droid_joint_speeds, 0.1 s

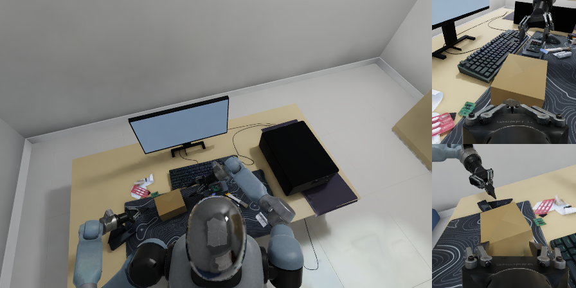R joints -17 79 -23 59 18 -14 -73, 410 171 130, -35 83 -43, 93 25 -28, 68. L joints 98 -46 -61 -92 -25 -1 66, 309 389 124, 54 -65 -54, -75 -66 4, 0. Camera -84 -6 1367, 55 2 -83, 3 -100 -1

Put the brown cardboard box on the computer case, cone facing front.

[-0.03, 0.15, -0.06, -0.39, -0.07, 0.33, 0.04, 0.34, -0.40, 0.06, 0.45, 0.48, 0.07, -0.43, 0.13, 1.00]
